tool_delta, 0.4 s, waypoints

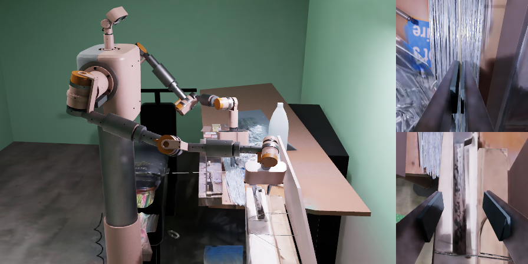R 245 780 1471, 0 88 47, 100 1 -2, 46. L 163 832 1843, 0 99 -15, -100 0 -4, 2. Camera 884, 0 34 94, 100 0 0

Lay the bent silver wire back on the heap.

R504496521501500500501 L500500500500500500514
